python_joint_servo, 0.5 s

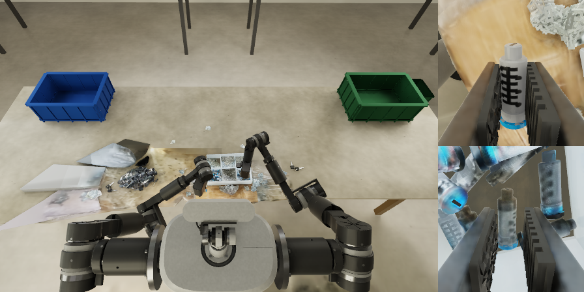R joints -53 89 61 -78 20 110 -48, 526 -156 44, -1 0 -100, 98 -22 -1, 14. L joints -112 -104 151 -98 -15 121 -141, 409 76 79, -1 0 -100, 95 -31 -1, 12. Camera -146 1 1275, 57 -1 -82, 0 -100 1
right.servo_j([-0.919, 1.550, 1.065, -1.355, 0.341, 1.924, -0.829])
right.gripper.move(0.014)
left.servo_j([-1.959, -1.824, 2.630, -1.714, -0.266, 2.110, -2.453])
left.gripper.move(0.012)

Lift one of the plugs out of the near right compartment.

right.servo_j([-0.932, 1.559, 1.050, -1.345, 0.321, 1.899, -0.823])
left.servo_j([-2.037, -1.782, 2.550, -1.630, -0.314, 2.046, -2.368])
left.gripper.move(0.002)
